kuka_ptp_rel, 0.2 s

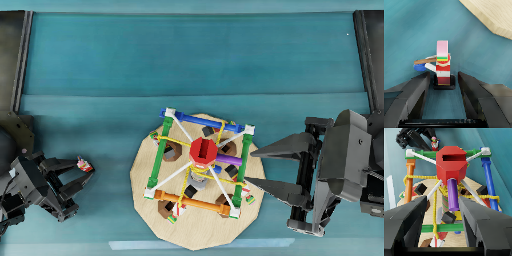R joints 31 -21 32 -57 46 75, -77 -84 287, 22 84 -50, 97 -26 -1, 33. L joints -63 15 70 77 63 -175, -35 248 24, 52 -71 -47, -81 -59 0, 28. Camera -160 12 775, 28 -1 -96, 0 -100 1

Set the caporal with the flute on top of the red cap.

R: GRIP(33.8)
L: PTP_REL {A1 -0.01, A2 0.25, A3 -0.17, A4 -0.12, A5 0.21, A6 -0.05}
L: GRIP(2.0)
